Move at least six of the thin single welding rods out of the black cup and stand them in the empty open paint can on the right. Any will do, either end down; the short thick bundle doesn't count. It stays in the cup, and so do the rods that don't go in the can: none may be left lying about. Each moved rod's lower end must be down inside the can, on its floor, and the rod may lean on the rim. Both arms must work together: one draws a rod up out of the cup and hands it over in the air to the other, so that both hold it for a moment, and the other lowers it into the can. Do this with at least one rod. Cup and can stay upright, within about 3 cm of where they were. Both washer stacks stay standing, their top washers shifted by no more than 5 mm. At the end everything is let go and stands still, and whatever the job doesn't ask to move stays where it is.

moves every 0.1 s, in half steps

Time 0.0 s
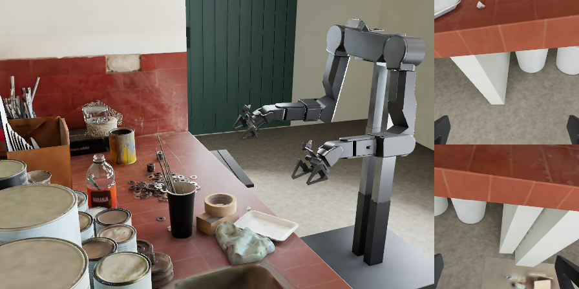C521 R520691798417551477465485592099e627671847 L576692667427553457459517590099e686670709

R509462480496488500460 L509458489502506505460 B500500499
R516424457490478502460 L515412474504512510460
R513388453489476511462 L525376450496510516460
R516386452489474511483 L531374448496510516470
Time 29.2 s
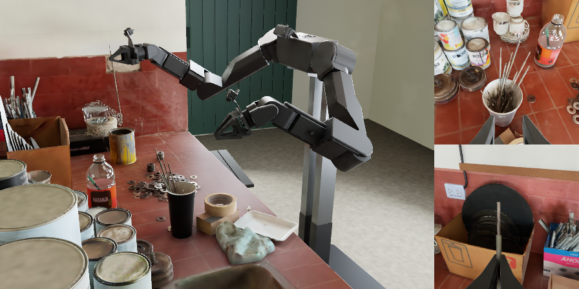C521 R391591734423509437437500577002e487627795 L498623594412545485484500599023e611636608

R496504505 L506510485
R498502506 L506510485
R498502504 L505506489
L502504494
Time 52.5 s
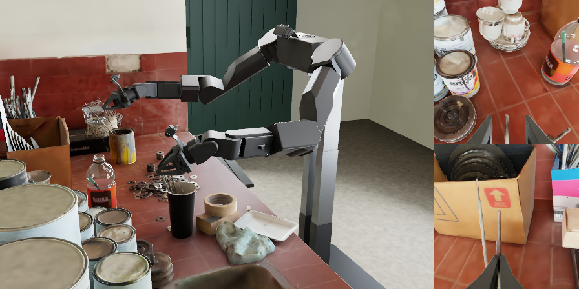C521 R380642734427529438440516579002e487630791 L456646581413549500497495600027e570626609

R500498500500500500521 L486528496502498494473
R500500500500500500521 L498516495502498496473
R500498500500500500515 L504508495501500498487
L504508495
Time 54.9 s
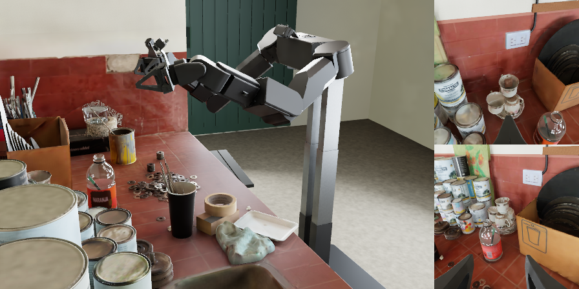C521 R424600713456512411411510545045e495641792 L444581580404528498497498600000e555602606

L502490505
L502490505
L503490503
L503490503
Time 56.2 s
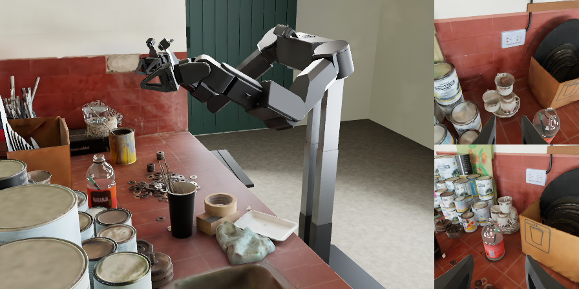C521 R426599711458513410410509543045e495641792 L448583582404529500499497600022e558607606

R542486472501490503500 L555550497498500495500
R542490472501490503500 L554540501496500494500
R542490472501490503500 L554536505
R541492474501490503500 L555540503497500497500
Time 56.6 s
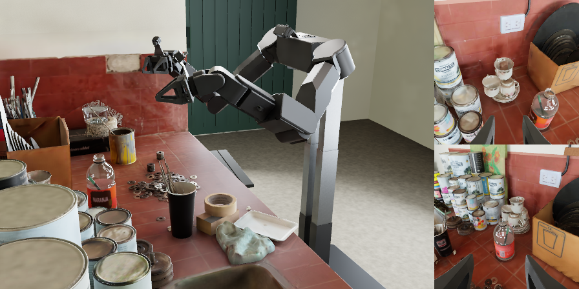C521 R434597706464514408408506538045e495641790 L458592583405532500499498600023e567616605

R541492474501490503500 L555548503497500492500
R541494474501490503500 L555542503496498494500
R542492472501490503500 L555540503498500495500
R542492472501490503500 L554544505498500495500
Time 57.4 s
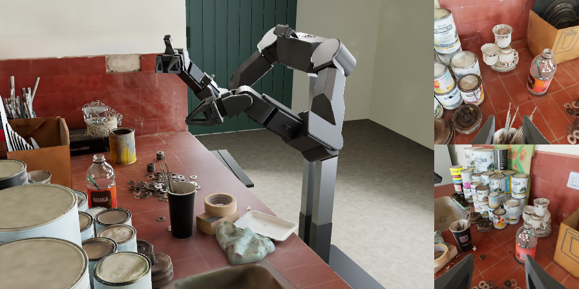C521 R447595697474516405404504527045e495642785 L478609585408539500499498600023e587629605

R541488474500490504500 L555546503496500494500
R541486474500490504500 L554546505499500493500
R541488474501490503500 L554544505499500493500
R528486484499492502500 L534524501
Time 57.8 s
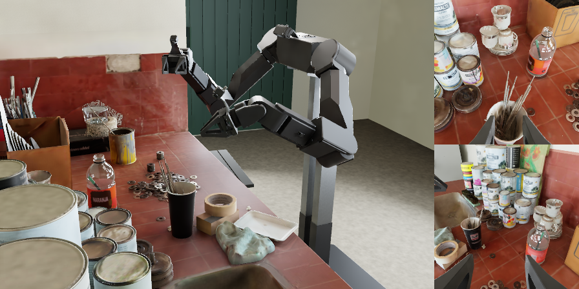C521 R455595691480518404402502520045e495643782 L489619586410543500499499600023e599633606

R525484487498494504500 L530520502
R523484486500494504500 L532522502499502497500
R527486483500494504500 L536532502499502493500
R517486490 L521520496e519508506
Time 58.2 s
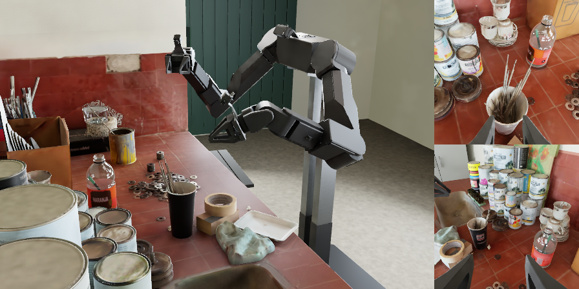C521 R459594688484518403401501517045e495643780 L495623587411545500500499600023e605634606

R516488494499496502500 L517510501e514510508
R514488493 L517512501
R515486491 L517524507
R515488491498496504500 L514520504500500496500
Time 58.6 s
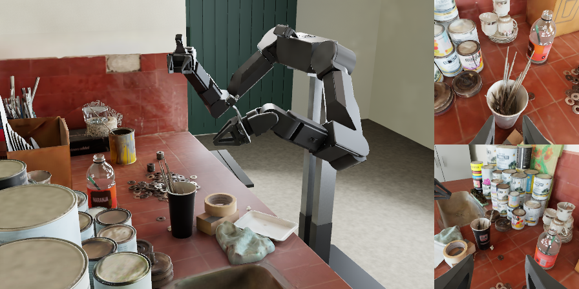C521 R460594687485519403401501516045e495643779 L497625587411545500500499600023e608636607

R514488493 L513512501
R510490496 L513510501
R513488495499496502500 L515514500
R513490495 L513512499
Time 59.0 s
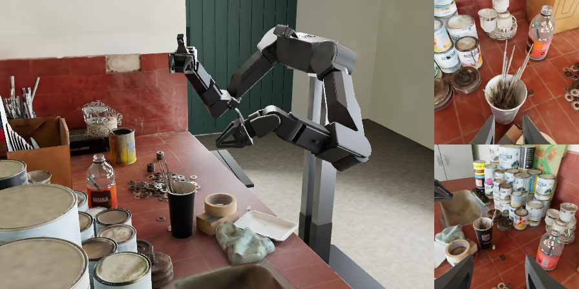C521 R462593686486519403401500514045e494643778 L499627587411546500500499600023e610636608

R508490497 L508506497
R505490498 L505502498
R504490500 L503500497
R504490500 L503502497
R503492499 L503502497
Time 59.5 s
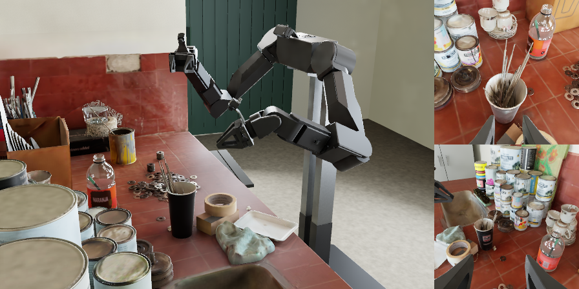C521 R463593686487519403401500513045e494642778 L500628587411546500500499600023e611637608

R503496499 L503502497
hold
hold
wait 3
L477504508495506496505
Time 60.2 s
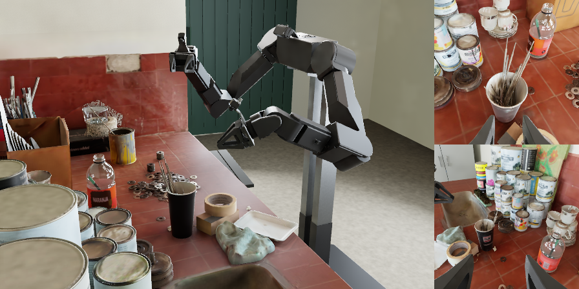C521 R463592686487518403401500513045e494642778 L500628588412547500501501600024e610636608

L454508516490512492505
L437510517491514490500
L434506513493512491500
L432514517494514489500
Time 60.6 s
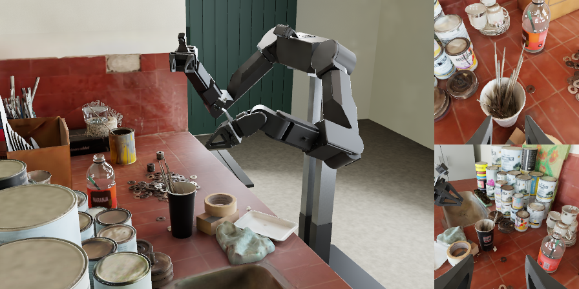C521 R463592686487518403401500513045e494642778 L490630591415553505511509599027e601633605

L431516519493514491500
L433512515493512491500
L433512520493514491500
L431512519493514491500
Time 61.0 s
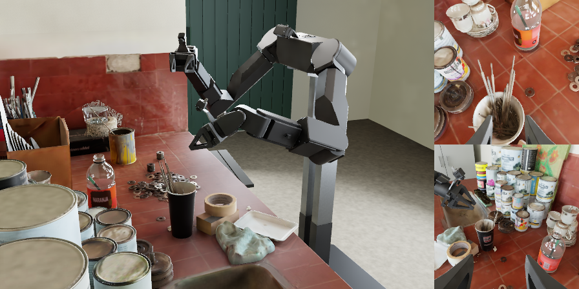C521 R463592686487518403401500513045e494642778 L479632595420559510523515596027e589629604

L434512518494514489500
L457510510499506493500
L460510507500504496500
L461516510495506496500
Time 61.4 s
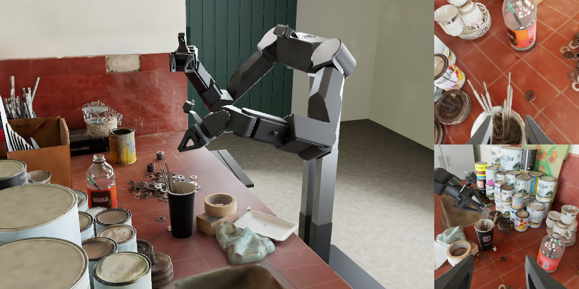C521 R463592686487518403401500513045e494642778 L472635597423563512529518594027e581626604

L455512514498506495500
L469504513
L474506504
L477510503
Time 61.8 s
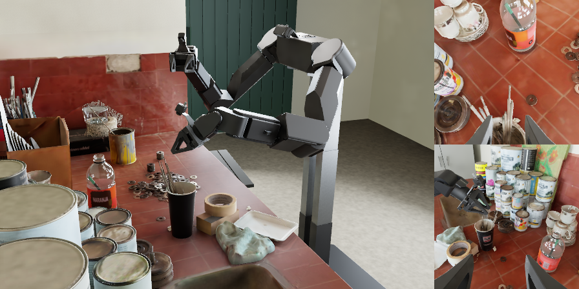C521 R463592686487518403401500513045e494642778 L467637598425565513532518593027e576625605

L475510509
L476506511
L476504510
L477504508
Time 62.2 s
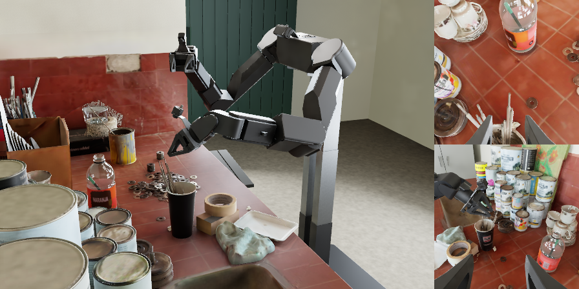C521 R463592686487518403401500513045e494642778 L464639598425565513532518593027e573625606

L477504508
L482502507
L486500507
L489498506
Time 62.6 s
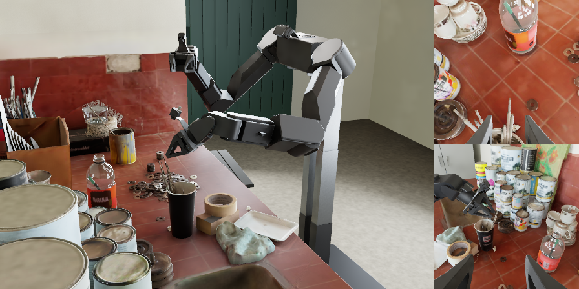C521 R463592686487518403401500513045e494642778 L462640598425565513532518593027e572624607

L488496508
L488496508
L491496505
hold
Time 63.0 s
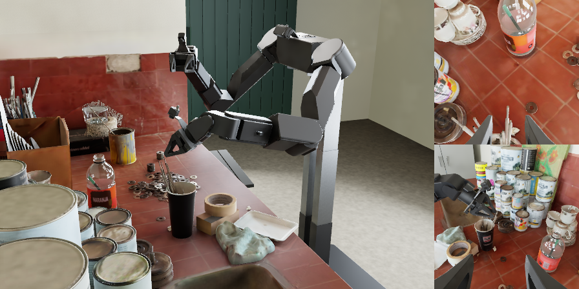C521 R463592686487518403401500513045e494642778 L461640600425565514532518593027e570624607

hold
hold
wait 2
L488508502
L479518504
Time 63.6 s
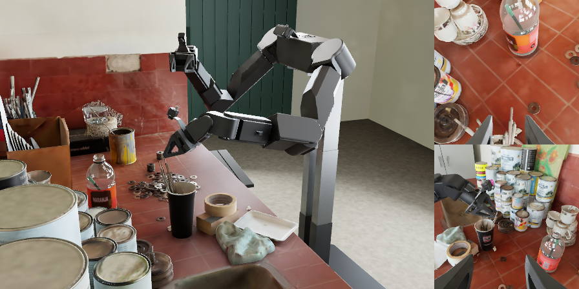C521 R463592686487518403401500513045e494642778 L460641599425565513532519593027e569624607

L475522509
L477522508
L488512502502500501473
L496504498502498501473
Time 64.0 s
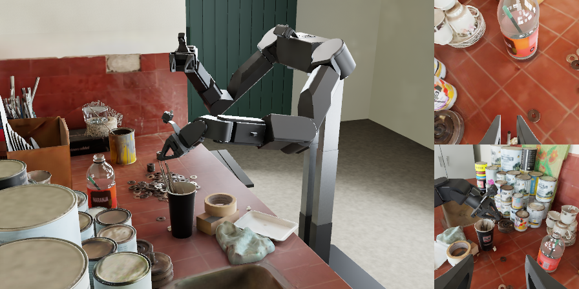C521 R463592686487518403401500513045e494642778 L456644600425564514532518593008e566623609

L501502498500498500487
hold
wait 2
L498486506501500503498
L492470510499500508498
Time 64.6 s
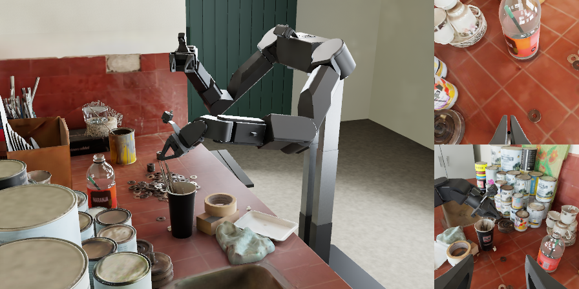C521 R463592686487518403401500513045e494642778 L456643600424564513531518593002e566623609

L484436517501502509498
L478406526502502505498
L472376525503502508498
L472362525504504512498
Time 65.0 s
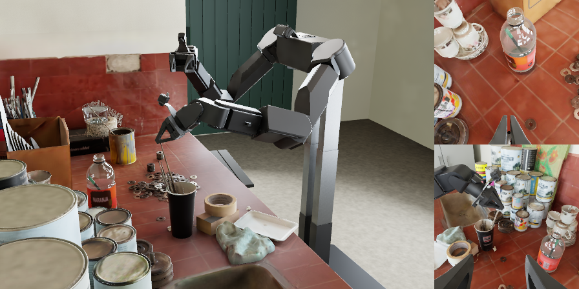C521 R463592686487518403401500513045e494642778 L452628604424563514531517594002e561619609

L476368520504502510498
L479374519505500509498
L484372517506502511498
L491372511510502513498
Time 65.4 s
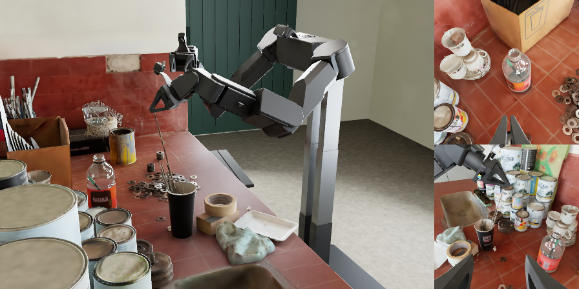C521 R463592686487518403401500513045e494642778 L449604607421559517531514594002e555610609

L499376497512500514498
L502378494513500514498
L503382493513498514498
L502382494513500514498
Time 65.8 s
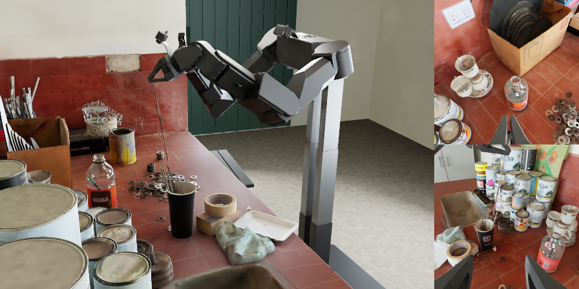C521 R463592686487518403401500513045e494642778 L449581606416550521530510595002e552602609

L501426498510502508498
L500472496
hold
L500506500
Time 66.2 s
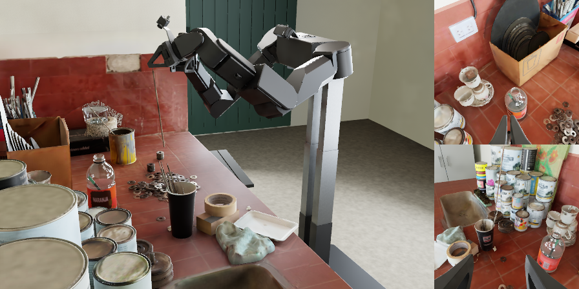C521 R463592686487518403401500513045e494642778 L449572606414546522530509595002e550597608

L500504500
L500504500
L500504500
L499504502
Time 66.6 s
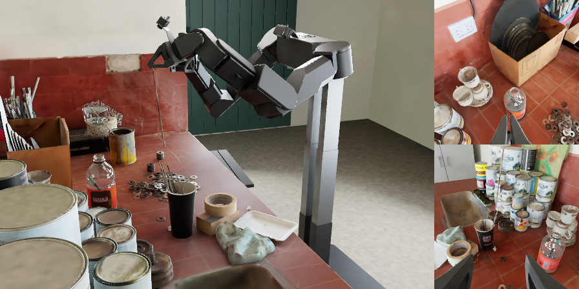C521 R463592686487518403401500513045e494642778 L449572606414546523530508595002e550597608

hold
hold
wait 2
R498496488497500501500 L504502528501506503498
R497494477495500502500 L509504556503510503498
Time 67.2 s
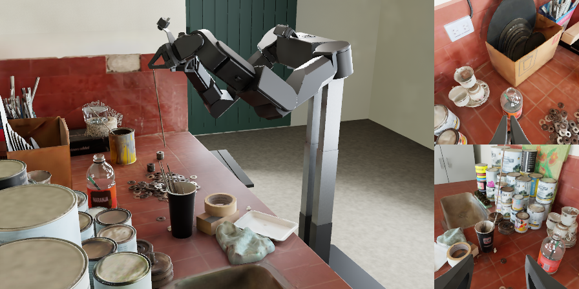C521 R463591685487517402401499513045e494642777 L450574608415546525531505595002e550599609

R493494469494500500500 L511504576502514505498
R490496468494500498500 L510494584501518507498
R487500469496502498500 L513488577501516509498e507514499
R488500467496500498500 L514490575501514509498e511510494
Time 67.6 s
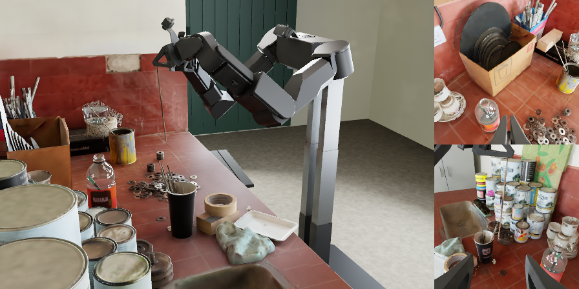C521 R463589679487511401401499513045e494642772 L451574624417541537542501591002e549606611

R490500468496500498500 L517504568494512504498
R485500468496502498500 L517504568498514504498
R490500468496500498500 L515502573500516504498
R490500468498500499500 L513498582501516507498e501510503
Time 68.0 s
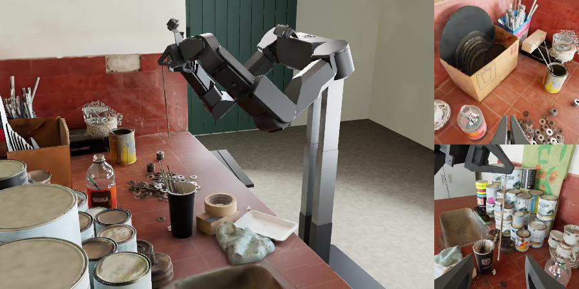C521 R462588674487507401401499513045e494642768 L453575637420538546549500587002e550609612

R488500467496500498500 L513500582501516507498e502506501
R488500467496500500500 L518506575496516505498
R488504467496500498500 L516504570500514504498
R489502469 L514502575500514504498
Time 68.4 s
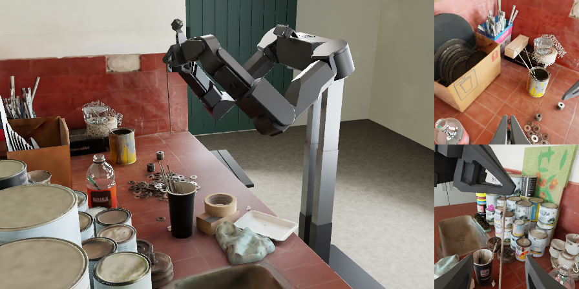C521 R462586669487502401401499513045e494641764 L455576648423536552556500583002e550612613

R490504478501500498500 L509500560500512504498e497500503
R490502483500502500500 L510498548500510506498e502496496
R489506485 L512502533497506503498
R493506482499500497500 L513498531498506504498
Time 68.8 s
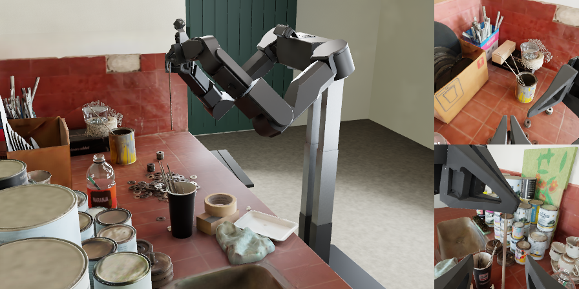C521 R461586666487500401401499513045e494640762 L457576659426532559562499579002e548613615

R494504484 L510502532498506504498
R491508490 L506502526497506501498
R491506490 L506500526
R492506488 L505496524
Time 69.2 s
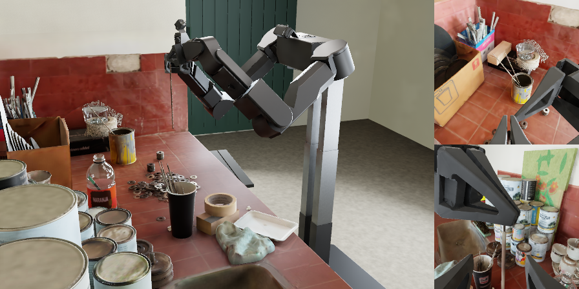C521 R461586664487500401401500513045e494640761 L457577662427532560563499577002e548614616

R493506486 L507496525
R493506486 L507500525e502494496
R491506485 L506502518e505492493
R492506484 L505502509
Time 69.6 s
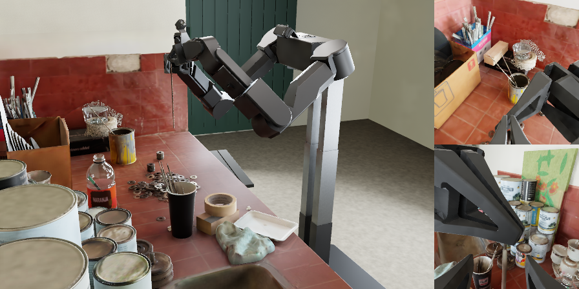C521 R460585663487500401401500513045e493640759 L457578666428532561564499576002e547614616

R493508486503500499460 L505494498
R493508491503500499460 L505494498
R492506494503500499471 L505494498
R493506495503500499491 L505494498
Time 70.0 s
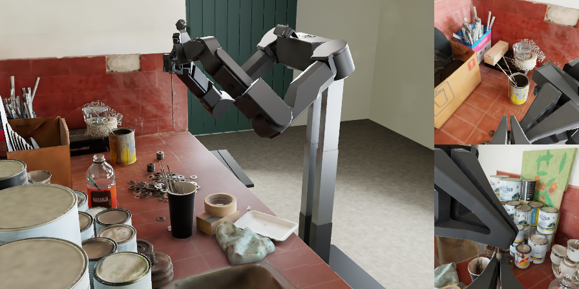C521 R460586662487500401401500513002e493639759 L458578666428532561564499576002e548614616

R498506495 L503496499
R500506496
R500504496
R499502497
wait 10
L501500503499500502522
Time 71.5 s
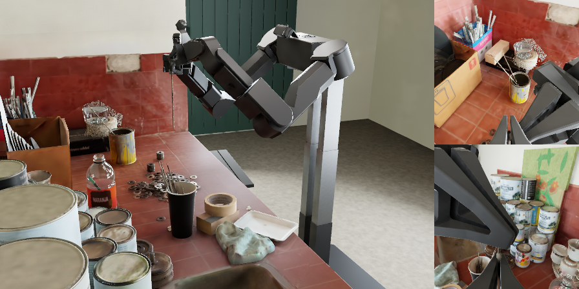C521 R460586661487501401401500513002e493639759 L458578665428533561564499577005e548613615

L501500503499500502522
L500498500502500501516
R501494503 L496502494
R503494503 L496502494
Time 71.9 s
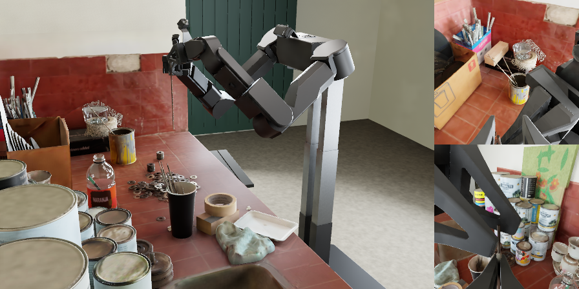C521 R459587661487502401401500513002e493639759 L459577666428532561565501576023e549614615

R503494503 L496500494
R501494503 L497500497
R482500523499506502499 L518504477
R462508545499512502499 L539506458
R449512559502518501499 L550516438498492499500
R438518571503522499499 L547524439498486499500
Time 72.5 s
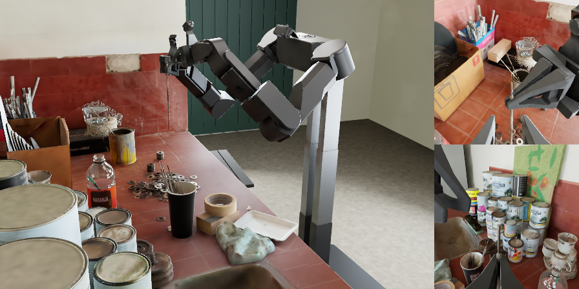C521 R454588666481502402402500519002e493640763 L464579658426532559562500579023e555616611

R444514567502518501499 L541534450499486497500
R446512566501518503499 L537538453497484497500
R443512569501520503499 L532542449497480497500
R444516567502518501499 L533540451496482498500
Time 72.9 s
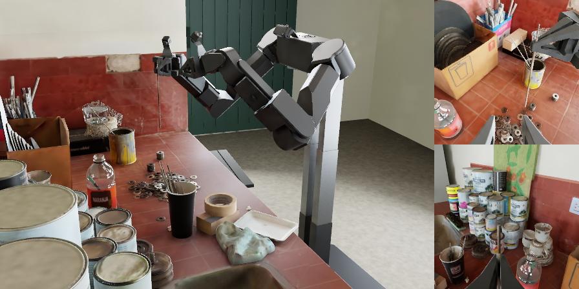C521 R444591677470503405405499530002e493641770 L470587647420535549552498586023e566621607

R444514566502518501499 L533542453496482498500
R442514567503520499499 L532542450499482497500
R441518569503520499499 L534542449499482497500
R441522569503518499499 L531542448497480497500
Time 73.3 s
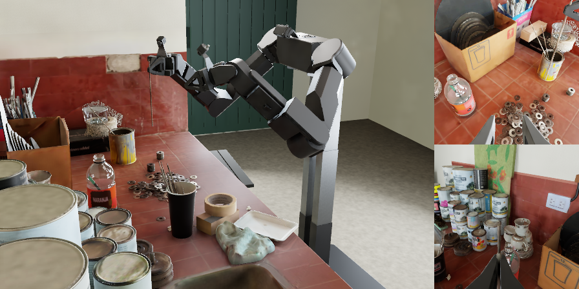C521 R435592687460503408408498540002e493641776 L475596637415537537539498592023e577625605

R438526570503518497499 L532540450497482497500
R437526569503520497499 L532540450497482497500
R437526567503520497499 L532542449497482497500
R439524568503520497499 L533542451499482497500
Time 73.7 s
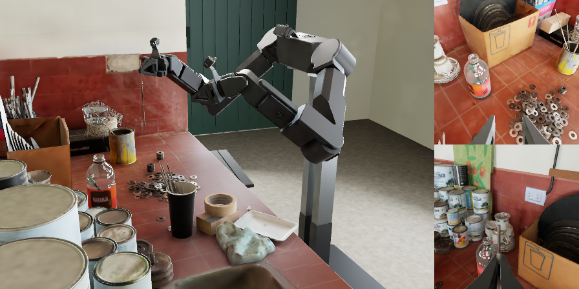C521 R426595697451504413413498549002e493641782 L481604626412540525527498596023e588628604

R438524571503520497499 L532540450499482497500
R438526571502520496499 L532540450497482497500
R438526571503520497499 L532540449497480497500
R440528570504520495499 L532540450497482497500
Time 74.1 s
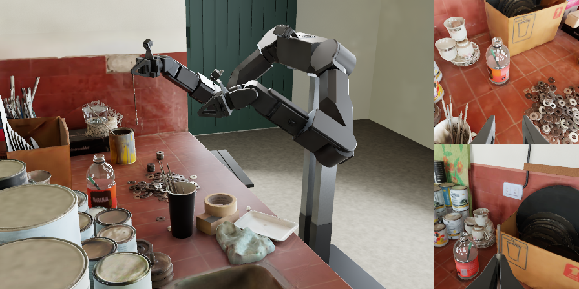C521 R416598708441505419419497559002e493640787 L486613615410542513513498599023e597631604

R439526574503520497499 L531542452498482495500
R439522574503520497499 L532540450498482495500
R439524574503520497499 L532540450497482497500
R441520573501520498499 L531542446497480497500
